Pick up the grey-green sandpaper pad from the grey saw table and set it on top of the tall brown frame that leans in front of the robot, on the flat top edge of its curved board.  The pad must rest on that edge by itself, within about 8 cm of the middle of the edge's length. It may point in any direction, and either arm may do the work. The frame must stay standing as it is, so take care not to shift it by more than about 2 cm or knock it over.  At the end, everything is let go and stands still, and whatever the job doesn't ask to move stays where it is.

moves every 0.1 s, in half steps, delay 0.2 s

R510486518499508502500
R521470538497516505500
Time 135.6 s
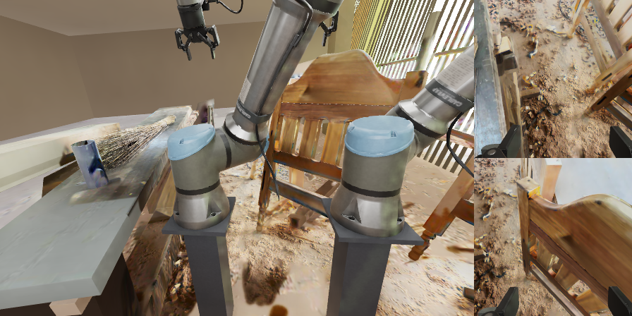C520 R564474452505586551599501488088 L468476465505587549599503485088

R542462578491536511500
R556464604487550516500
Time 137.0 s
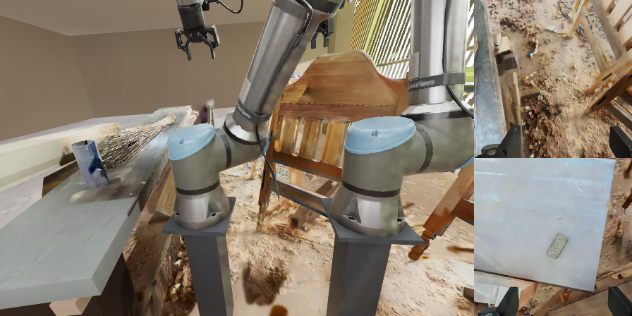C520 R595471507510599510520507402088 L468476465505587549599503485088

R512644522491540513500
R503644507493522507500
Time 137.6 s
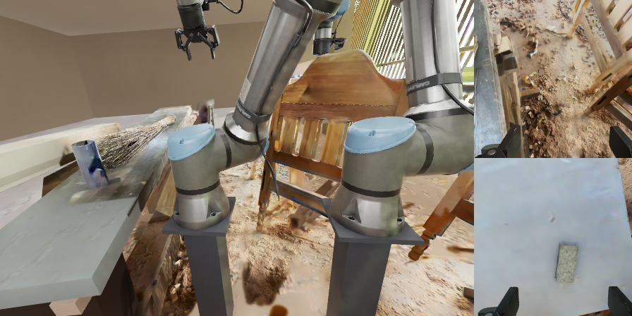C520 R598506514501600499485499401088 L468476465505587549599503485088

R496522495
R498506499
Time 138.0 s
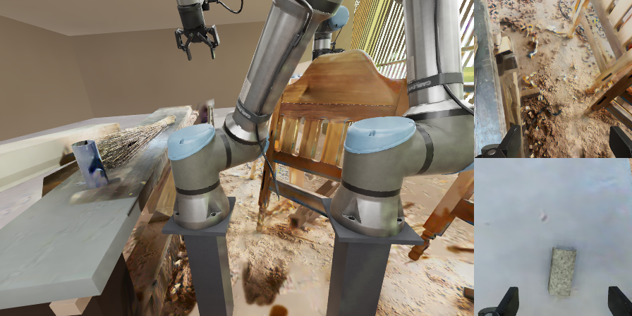C520 R597515512501600499485499401088 L468476465505587549599503485088

R504518498500510500472
R506538494500520500472
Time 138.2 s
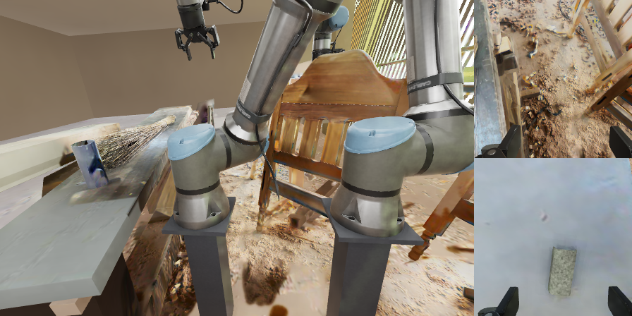C520 R597515512501600499485500401088 L468476465505587549599503485088

R506550494500522500472
R504544498500516500487
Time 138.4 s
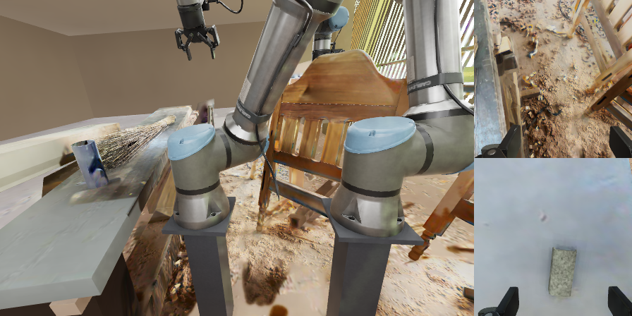C520 R597515512501600499484500401088 L468476465505587549599503485088

R502532501500508500481
R502524501500504500481
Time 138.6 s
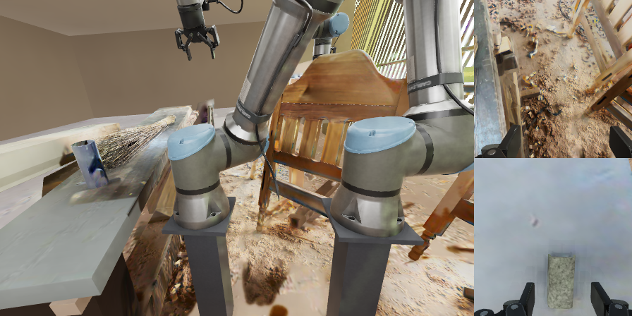C520 R598521511501600499475500403059 L468476465505587549599503485088

R500512500500500500474
R500508500500500500489
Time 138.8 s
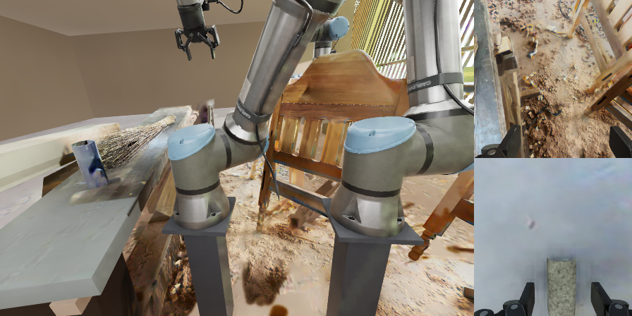C520 R598524511501600499473500404052 L468476465505587549599503485088

R500504500500500500487
R500504500500500500493
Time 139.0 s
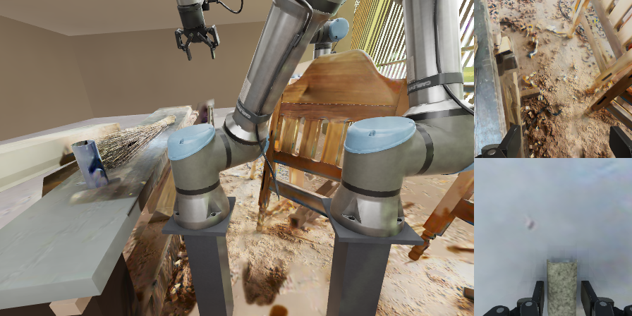C520 R598524511501600499472500404040 L468476465505587549599503485088

R500504500500500500467
R500504500500500500469
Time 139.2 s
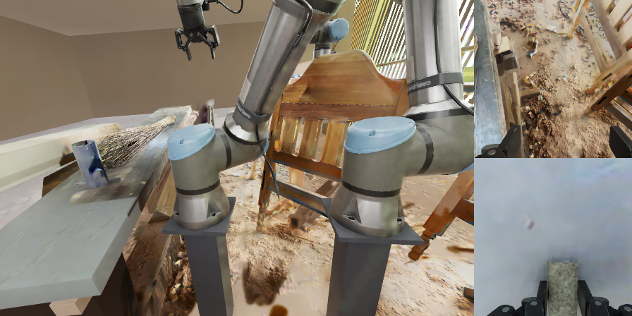C520 R598525511501600499472500404033 L468476465505587549599503485088

R500502500500500500469
R500502500500500500469
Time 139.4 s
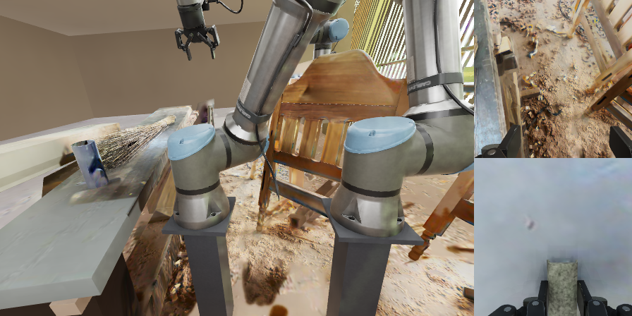C520 R598525511501600499472500404031 L468476465505587549599503485088

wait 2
R510478499
R520454499
R535410490501490503490
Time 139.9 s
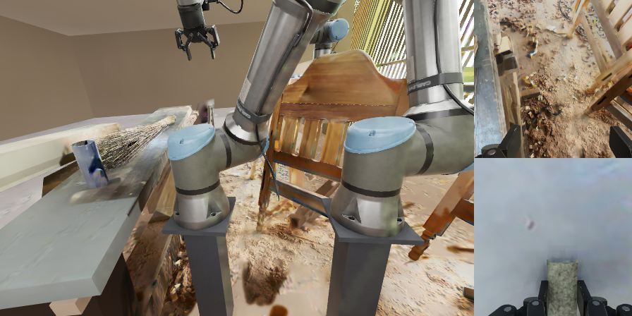C520 R598524511501600499472500404031 L468476465505587549599503485088

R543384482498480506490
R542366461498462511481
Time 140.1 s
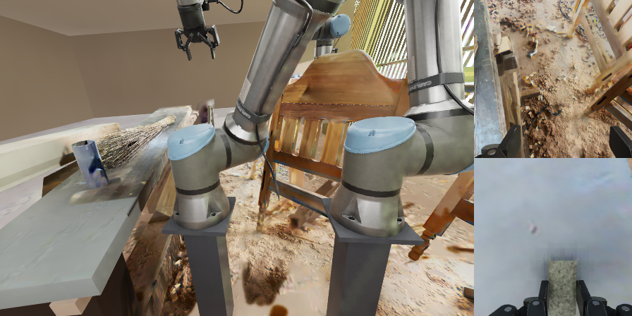C520 R600520511501600499473499404025 L468476465505587549599503485088

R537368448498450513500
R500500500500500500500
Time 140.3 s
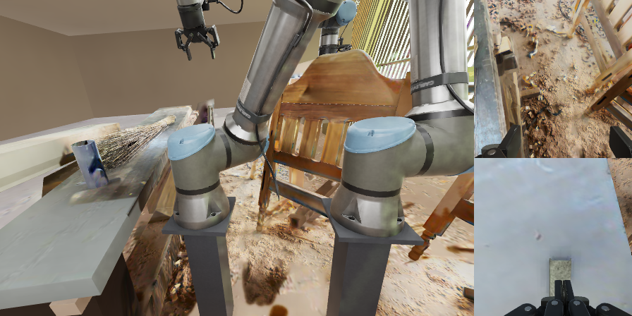C520 R605508509499600499481498402002 L468476465505587549599503485088

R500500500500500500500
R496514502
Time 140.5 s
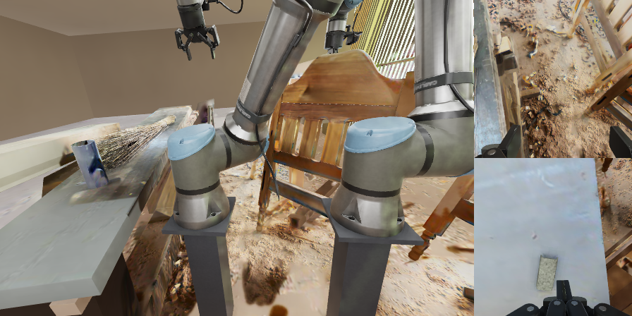C520 R607498505495600498494498400000 L468476465505587549599503485088

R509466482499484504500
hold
